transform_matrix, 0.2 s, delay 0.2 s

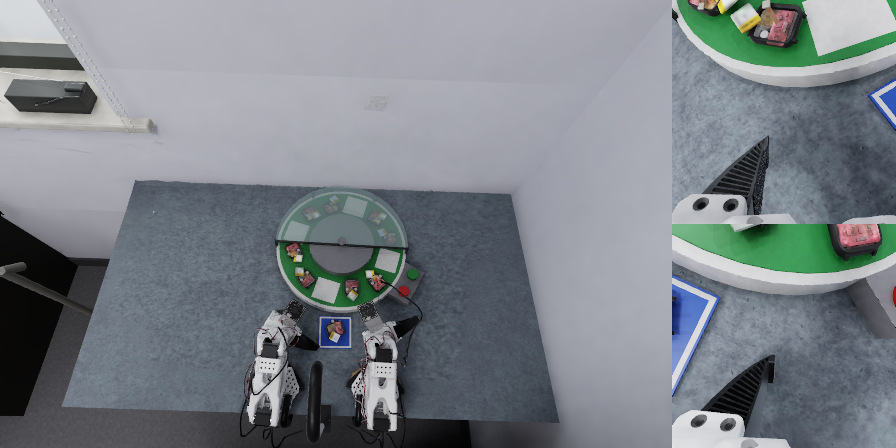R 127 -128 32, 53 -3 -85, 36 -90 25, 113. L 137 98 42, 64 -6 -77, -43 -86 -28, 113. Camera -82 -7 974, 46 0 -89, 4 -100 2
right matrix: 0.768 0.363 0.528 0.127 0.441 -0.897 -0.026 -0.128 0.465 0.253 -0.849 0.032; gripper: 0.113
left matrix: 0.645 -0.425 0.635 0.137 -0.508 -0.859 -0.059 0.098 0.571 -0.284 -0.770 0.042; gripper: 0.113

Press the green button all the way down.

right matrix: 0.789 0.378 0.485 0.129 0.445 -0.895 -0.027 -0.131 0.424 0.237 -0.874 0.055; gripper: 0.094
left matrix: 0.664 -0.392 0.637 0.137 -0.483 -0.875 -0.035 0.108 0.571 -0.284 -0.770 0.042
